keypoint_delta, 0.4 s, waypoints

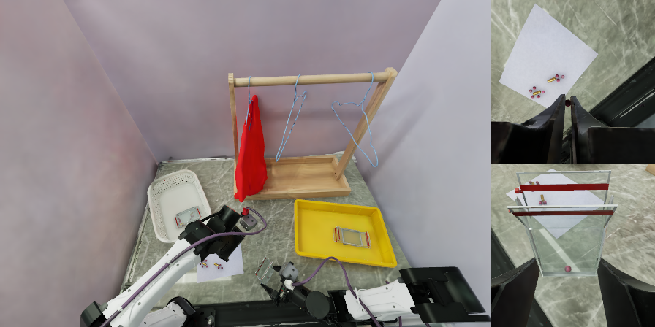R 56 784 163, -79 19 58, 59 -2 81, 66. L -80 727 233, 28 92 27, 69 1 -72, 6. Camera 893, -2 75 66, 100 3 0

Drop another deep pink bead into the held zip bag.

R500500500507500510493500490 L555447453507486535511487523
